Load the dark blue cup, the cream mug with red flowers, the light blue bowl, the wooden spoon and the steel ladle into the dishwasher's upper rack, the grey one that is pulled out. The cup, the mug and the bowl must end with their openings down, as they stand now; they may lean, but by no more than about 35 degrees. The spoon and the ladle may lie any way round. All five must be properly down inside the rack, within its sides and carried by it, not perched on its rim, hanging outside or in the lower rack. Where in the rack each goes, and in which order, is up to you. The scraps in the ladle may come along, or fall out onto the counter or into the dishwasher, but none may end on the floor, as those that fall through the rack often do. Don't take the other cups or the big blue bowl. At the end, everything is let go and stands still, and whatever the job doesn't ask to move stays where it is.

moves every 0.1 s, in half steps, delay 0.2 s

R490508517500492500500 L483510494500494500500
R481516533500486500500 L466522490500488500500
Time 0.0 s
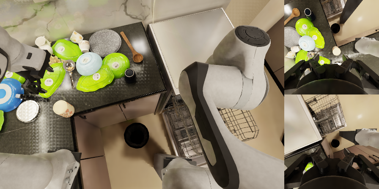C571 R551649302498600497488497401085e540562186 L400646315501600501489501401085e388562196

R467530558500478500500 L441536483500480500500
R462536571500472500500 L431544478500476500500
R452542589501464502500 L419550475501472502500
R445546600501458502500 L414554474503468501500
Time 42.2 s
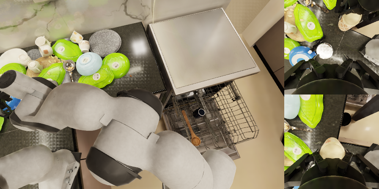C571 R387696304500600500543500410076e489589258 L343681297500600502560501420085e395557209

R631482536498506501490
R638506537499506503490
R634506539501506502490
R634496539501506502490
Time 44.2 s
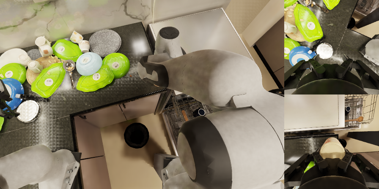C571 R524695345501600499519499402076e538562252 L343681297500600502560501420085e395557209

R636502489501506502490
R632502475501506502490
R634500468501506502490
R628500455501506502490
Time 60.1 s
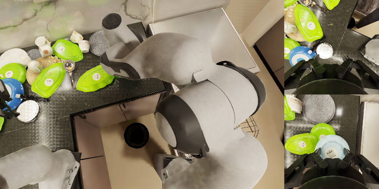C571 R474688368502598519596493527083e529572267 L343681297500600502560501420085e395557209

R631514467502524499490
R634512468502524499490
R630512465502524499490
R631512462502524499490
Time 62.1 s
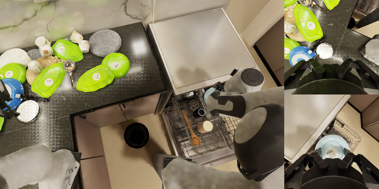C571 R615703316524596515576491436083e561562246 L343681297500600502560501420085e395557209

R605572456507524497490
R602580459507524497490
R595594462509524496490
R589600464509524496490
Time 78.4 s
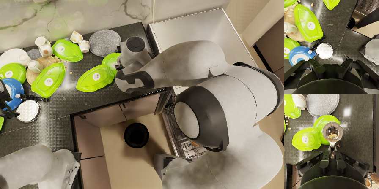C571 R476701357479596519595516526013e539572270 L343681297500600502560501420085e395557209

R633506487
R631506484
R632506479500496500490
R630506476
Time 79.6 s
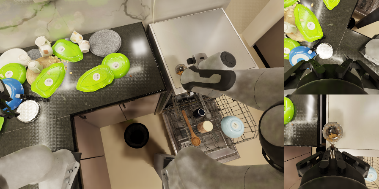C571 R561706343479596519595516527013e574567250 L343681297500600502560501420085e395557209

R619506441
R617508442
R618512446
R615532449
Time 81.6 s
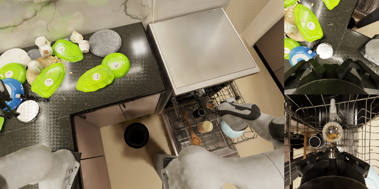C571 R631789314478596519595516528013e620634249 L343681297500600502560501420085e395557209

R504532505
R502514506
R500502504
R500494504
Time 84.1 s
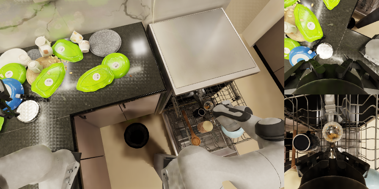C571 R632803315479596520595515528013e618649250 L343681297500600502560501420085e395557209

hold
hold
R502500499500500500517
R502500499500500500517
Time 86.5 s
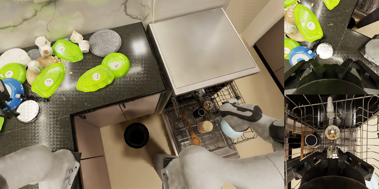C571 R636786313479596520595515528030e620632246 L343681297500600502560501420085e395557209

R503380486
R502392488
R502404488
R501428491
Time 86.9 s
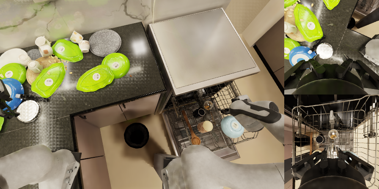C571 R638762311479596520595515528030e619612239 L343681297500600502560501420085e395557209

R499442492
R498472494
R496490495
R497502497
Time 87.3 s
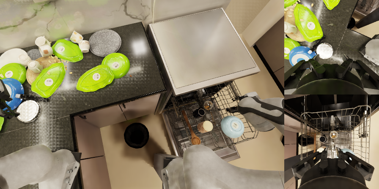C571 R639748310479596520595515528030e615601234 L343681297500600502560501420085e395557209

hold
hold
hold
hold
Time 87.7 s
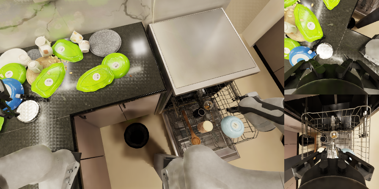C571 R639748310479596519595516528030e615600234 L343681297500600502560501420085e395557209

hold
hold
hold
hold
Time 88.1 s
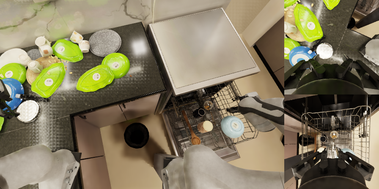C571 R639748310479596519595516528030e615600234 L343681297500600502560501420085e395557209

hold
hold
hold
hold
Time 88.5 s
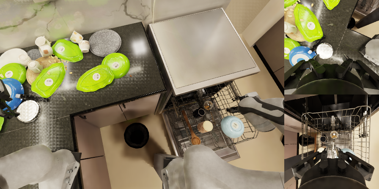C571 R638748310479596520595516528030e615600234 L343681297500600502560501420085e395557209

hold
hold
hold
hold
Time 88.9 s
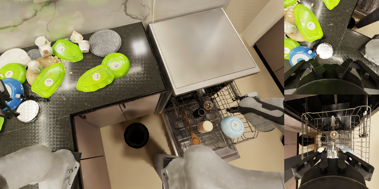C571 R638748310479596520595515528030e615600234 L343681297500600502560501420085e395557209

done
